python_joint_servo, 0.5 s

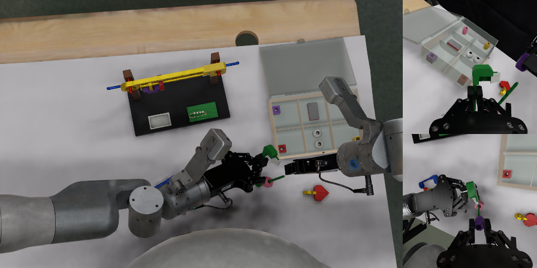R joints 40 80 -72 -126 133 39 -32, 249 -170 159, 4 50 -87, 4 -87 -50, 14. L joints -46 32 112 -99 -70 -16 12, 278 -116 92, 34 -86 -37, -80 -48 38, 5. Camera 133 11 1190, 19 -2 -98, -8 -100 0
right.servo_j([0.704, 1.392, -1.251, -2.192, 2.325, 0.678, -0.562])
right.gripper.move(0.014)
left.servo_j([-0.803, 0.556, 1.950, -1.720, -1.225, -0.278, 0.209])
left.gripper.move(0.005)

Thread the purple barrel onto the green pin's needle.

right.servo_j([0.683, 1.396, -1.265, -2.200, 2.292, 0.655, -0.529])
right.gripper.move(0.000)
left.servo_j([-0.803, 0.557, 1.950, -1.719, -1.224, -0.279, 0.209])
left.gripper.move(0.000)
